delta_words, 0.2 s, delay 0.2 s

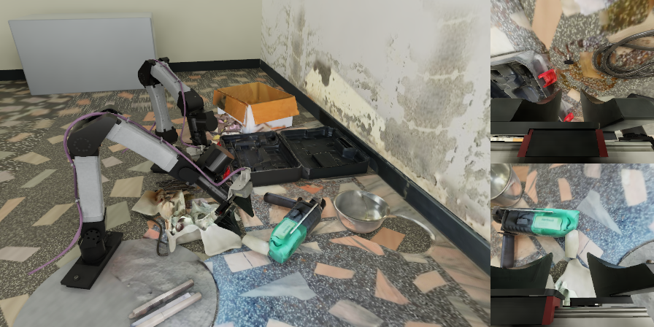R 2 618 768, 77 57 -29, -46 17 -87, 75. L -154 641 1171, 18 97 -18, -98 18 -1, 40. Camera 729, 0 48 88, 100 0 0

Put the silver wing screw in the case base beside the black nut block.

R right 0 open 1 L right 17 down 1 near 20 ccw 6 tipleft 1 open 1
